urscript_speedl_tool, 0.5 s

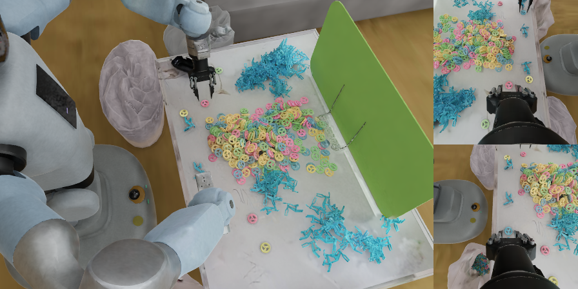R -30 991 299, -6 95 29, 97 -1 23, 40. L -43 970 699, 7 96 -28, -97 0 -23, 45. Camera 1005, 0 89 46, 100 0 0

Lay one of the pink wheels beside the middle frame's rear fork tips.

speedl(in_tool([-0.002, -0.001, 0.000, 0.00, 0.00, 0.00]), a=5) # right
rq_move(154) # right
speedl(in_tool([0.000, 0.001, 0.001, 0.00, 0.00, 0.00]), a=5) # left
rq_move(143) # left
